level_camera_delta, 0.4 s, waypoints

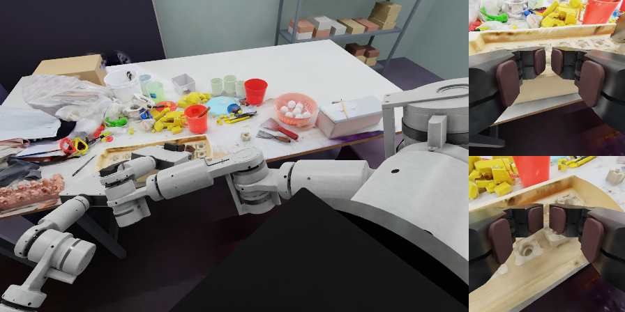R -218 701 680, 18 59 79, 96 8 -28, 15. L -415 682 575, 3 47 88, 100 -1 -3, 22. Base. Head -42 48. Camera 785, -1 74 67, 100 1 0

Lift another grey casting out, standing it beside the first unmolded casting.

R500498500500500500499 L500500500500500500499 B500500500 E500500
